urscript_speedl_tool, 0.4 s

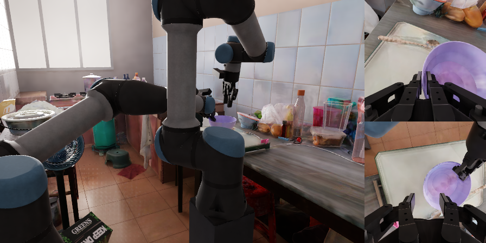R 220 205 1183, -4 98 19, -24 -20 95, 41. L 164 322 1316, 58 74 33, 66 -19 -73, 7. Camera 430, 0 25 97, 100 0 0

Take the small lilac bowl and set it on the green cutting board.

speedl(in_tool([0.000, 0.000, 0.001, 0.00, 0.00, 0.00]), a=5) # right
rq_move(131) # right
speedl(in_tool([-0.006, -0.001, 0.009, 0.00, 0.00, 0.00]), a=5) # left
rq_move(255) # left
